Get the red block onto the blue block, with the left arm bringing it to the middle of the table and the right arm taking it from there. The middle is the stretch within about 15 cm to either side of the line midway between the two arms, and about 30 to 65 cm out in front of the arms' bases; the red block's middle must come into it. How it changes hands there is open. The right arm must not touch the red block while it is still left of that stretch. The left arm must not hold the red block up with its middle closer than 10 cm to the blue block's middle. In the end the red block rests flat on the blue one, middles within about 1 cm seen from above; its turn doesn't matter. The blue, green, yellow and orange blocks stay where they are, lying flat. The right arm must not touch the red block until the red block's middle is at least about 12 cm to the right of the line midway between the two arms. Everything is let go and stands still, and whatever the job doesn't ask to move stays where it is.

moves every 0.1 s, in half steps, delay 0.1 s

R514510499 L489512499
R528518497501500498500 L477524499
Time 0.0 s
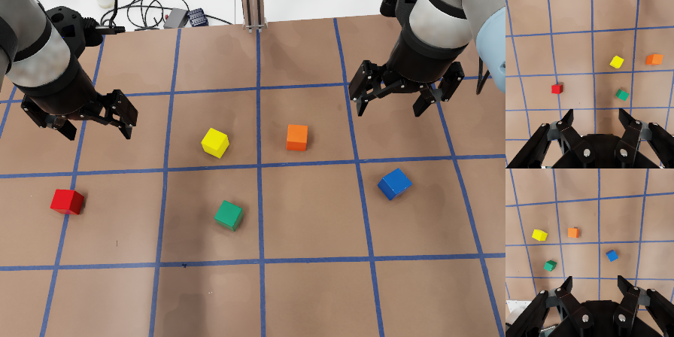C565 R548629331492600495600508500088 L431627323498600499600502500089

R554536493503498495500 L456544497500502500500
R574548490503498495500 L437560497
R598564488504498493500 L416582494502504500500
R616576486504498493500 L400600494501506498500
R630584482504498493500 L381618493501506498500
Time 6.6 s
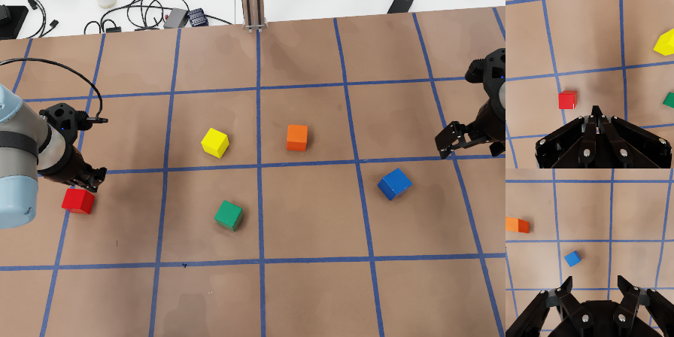C565 R592659325500600500600500503088 L403676320500600500600500493001

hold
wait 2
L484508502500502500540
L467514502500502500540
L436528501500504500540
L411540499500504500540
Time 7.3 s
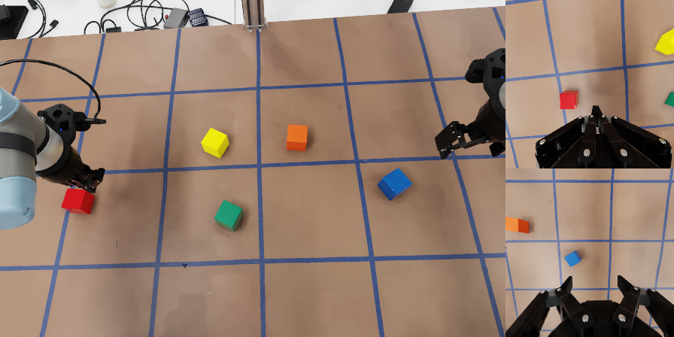C565 R592659325500600500600500503088 L401677320500600500600500493005

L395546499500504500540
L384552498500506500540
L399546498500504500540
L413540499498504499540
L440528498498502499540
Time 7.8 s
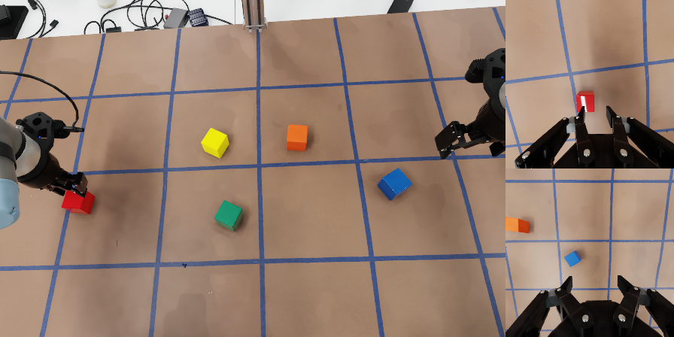C565 R592659325500600500600500503088 L387683320500600501600500490051

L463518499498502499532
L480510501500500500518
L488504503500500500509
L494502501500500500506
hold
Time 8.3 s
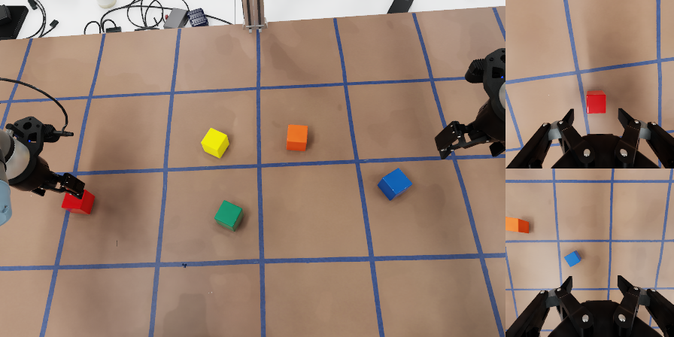C565 R592659325500600500600500503088 L381686319500600500599500490089

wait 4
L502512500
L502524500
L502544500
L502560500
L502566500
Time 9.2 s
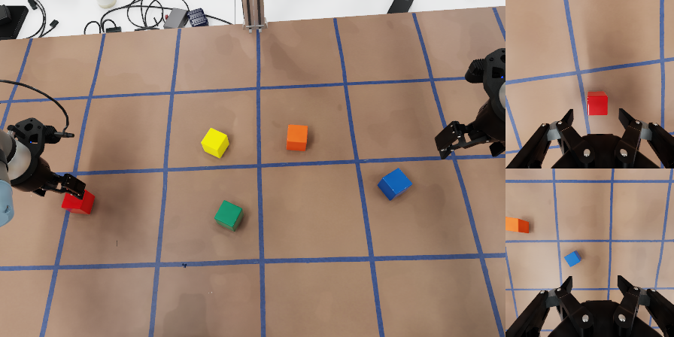C565 R592659325500600500600500503088 L380689320500600500599500489089

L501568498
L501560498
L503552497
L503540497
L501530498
